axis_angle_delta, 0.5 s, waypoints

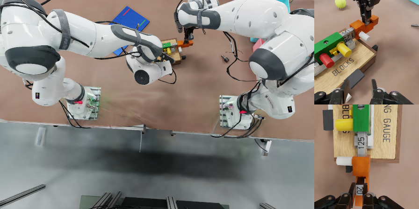R 386 -147 153, -12 -1 -99, 96 25 -12, 14. L 206 -30 141, 58 -34 -74, -50 -87 0, 40. Camera -246 9 1035, 22 1 -98, 6 -100 0

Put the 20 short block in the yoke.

right position: 0.1 -0.1 -0.4; rotation: -0.31 -0.94 -0.15 0.3; gripper: 0.0
left position: 0.0 0.0 0.0; rotation: -0.83 -0.01 0.56 0.1; gripper: 4.0
